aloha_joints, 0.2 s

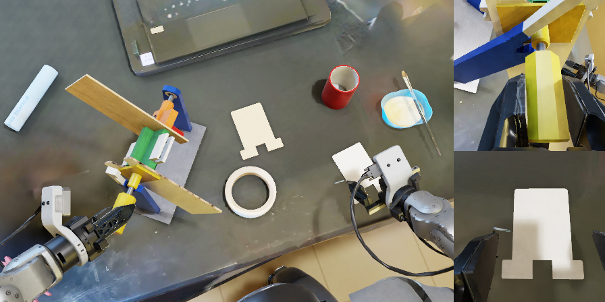R joints 38 -59 -13 -20 63 20 -1, 181 -320 46, 68 -1 -73, -2 -100 0, 78. L joints -56 64 -18 17 -100 80 -20, 306 98 196, 23 -88 -42, -40 -48 78, 26. Camera 96 35 979, 26 -15 -95, -49 -87 0
[-0.979, 1.109, -0.311, 0.305, -1.737, 1.400, -0.347, 0.33, 0.662, -1.033, -0.227, -0.353, 1.100, 0.358, -0.011, 0.98]

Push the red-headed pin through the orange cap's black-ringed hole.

[-0.991, 1.083, -0.328, 0.323, -1.686, 1.381, -0.383, 0.00, 0.662, -1.033, -0.227, -0.353, 1.100, 0.358, -0.011, 0.98]
